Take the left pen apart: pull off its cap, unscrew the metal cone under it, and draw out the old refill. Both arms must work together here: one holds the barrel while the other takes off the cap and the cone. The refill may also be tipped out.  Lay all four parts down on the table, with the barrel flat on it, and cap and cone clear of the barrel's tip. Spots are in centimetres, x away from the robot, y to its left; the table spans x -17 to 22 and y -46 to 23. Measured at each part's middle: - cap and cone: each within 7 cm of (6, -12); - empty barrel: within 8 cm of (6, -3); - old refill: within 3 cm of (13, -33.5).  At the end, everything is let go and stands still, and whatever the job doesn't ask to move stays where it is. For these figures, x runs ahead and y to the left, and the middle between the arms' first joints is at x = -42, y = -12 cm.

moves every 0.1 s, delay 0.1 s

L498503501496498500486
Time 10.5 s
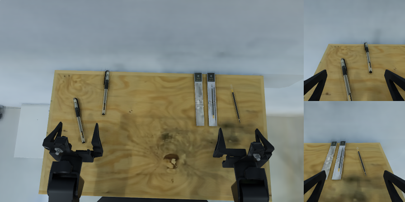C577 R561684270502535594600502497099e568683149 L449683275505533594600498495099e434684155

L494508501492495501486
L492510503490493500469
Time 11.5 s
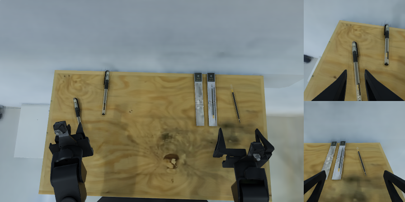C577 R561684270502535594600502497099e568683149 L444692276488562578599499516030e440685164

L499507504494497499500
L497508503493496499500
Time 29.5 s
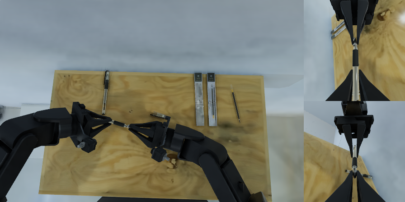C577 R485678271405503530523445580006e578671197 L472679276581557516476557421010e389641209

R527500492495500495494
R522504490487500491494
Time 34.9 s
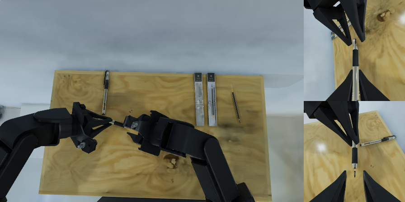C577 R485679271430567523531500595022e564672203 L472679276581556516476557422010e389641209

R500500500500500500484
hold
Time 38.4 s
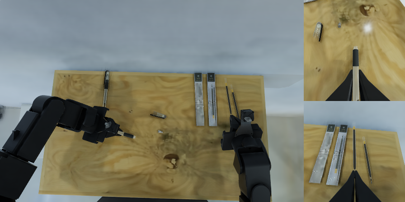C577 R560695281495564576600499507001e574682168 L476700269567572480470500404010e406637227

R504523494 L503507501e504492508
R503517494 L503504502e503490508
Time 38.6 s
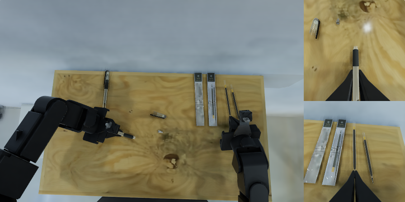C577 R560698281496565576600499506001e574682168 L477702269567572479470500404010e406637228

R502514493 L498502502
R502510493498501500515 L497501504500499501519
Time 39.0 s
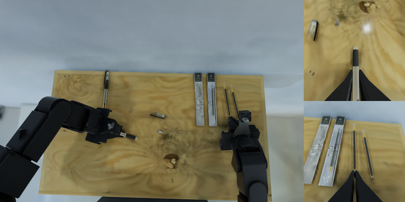C577 R560700281496565576600499506008e574682168 L478703269567571478470500405018e407636229

R502509493 L498500503
R502509493 L498500503
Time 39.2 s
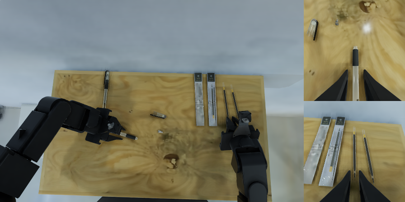C577 R560700280496565576600499506014e573682167 L478703269567571478470499405026e407636229

R502506495 L498500503
R502503497 L498500503
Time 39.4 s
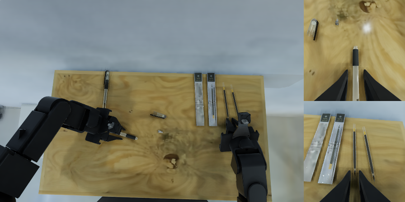C577 R560702279496566575600499506014e573682166 L478703269566572479470499405026e407636229

R502494500 L499493502
R501486500 L499486500
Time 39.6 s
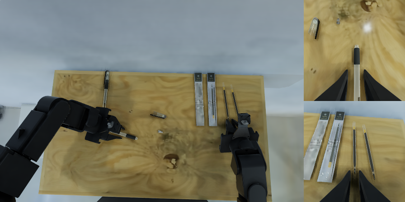C577 R561702279496566575600499505014e573682166 L477703270566572479471499404026e407635229

R500473500 L500475500
R500461501503500501500 L500466502e488481502
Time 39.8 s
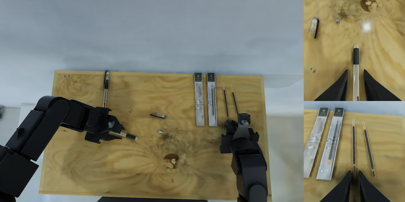C577 R561702278497569573600499505014e573682166 L477702269565573478471497404026e407635229

R500455499504500501500 L494462504503502498500e484473503
R501455495504500500500 L486465503503503502500
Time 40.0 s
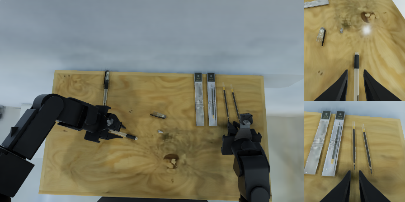C577 R561698276497570572600499505014e573682166 L478695270567571479472498404026e405632230

R500466498505499501500 L492480499
R501478502505499501500 L498494496
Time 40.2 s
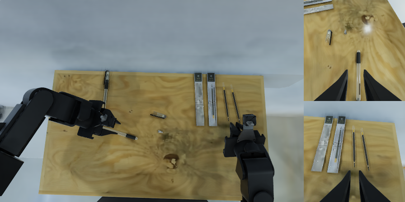C577 R560692275497569572600499505014e573682166 L475689272567572480472499404026e402627230

R502490503 L502500494
R502491503 L502499494
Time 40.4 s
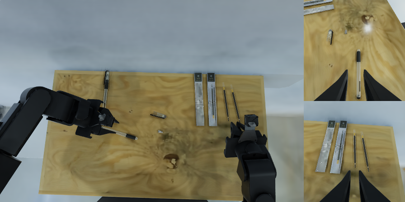C577 R560690275496568573600500505014e573682166 L475688272566572480472500404026e402627230

R502491502 L502499494
R502491502 L502499494
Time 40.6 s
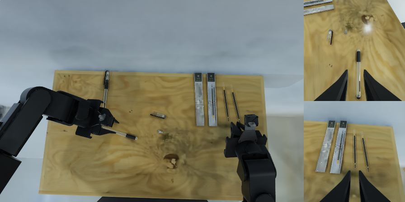C577 R560690275496568573600500505014e573682166 L475688272566572480472500404026e402627230

R502492502 L501500496
R502495502 L500501497
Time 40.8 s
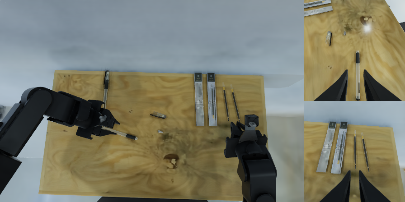C577 R560689275496568574600500505014e574682166 L475688271566572479470500404026e402627230

R501497501 L499501498
R500497501
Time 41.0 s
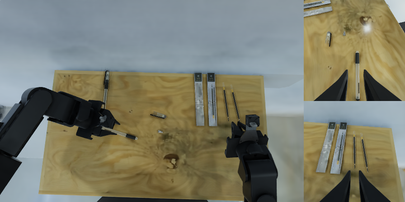C577 R561689275496567574600500505014e574682166 L475687271566572479470500405026e402627230

R500498501
hold
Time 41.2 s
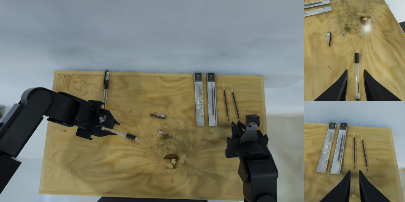C577 R561688275496567574600500505014e574682166 L475687271566572479470500405026e401627230

hold
hold
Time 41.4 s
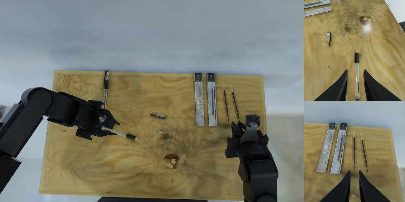C577 R561688275496567574600500505014e574682166 L475687271566572479470500405026e401627230

hold
hold
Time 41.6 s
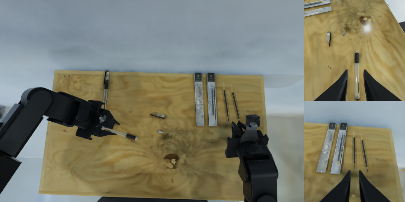C577 R561688275496567574600500505014e574682166 L475687271566572479470500405026e401627230

hold
hold
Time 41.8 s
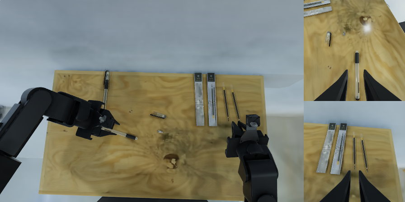C577 R561688275496567574600500505014e574682166 L475687271566572479470500405026e401627230

hold
hold
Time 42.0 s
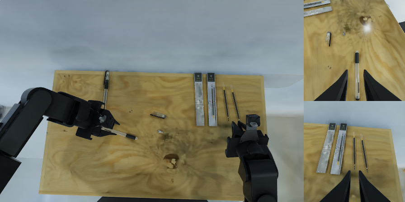C577 R561688275496567574600500505014e574682166 L475687271566572479470500405026e401627230

hold
hold
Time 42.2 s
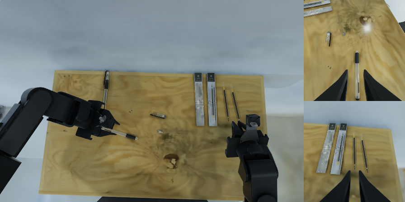C577 R561688275496567574600500505014e574682166 L475687271566572479470500405026e401627230

hold
hold
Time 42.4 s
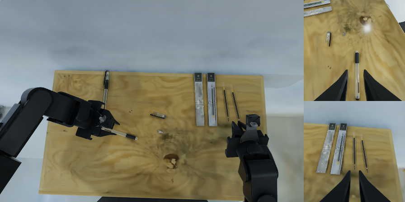C577 R561688275496567574600500505014e574682166 L475687271566572479470500405026e401627230

done
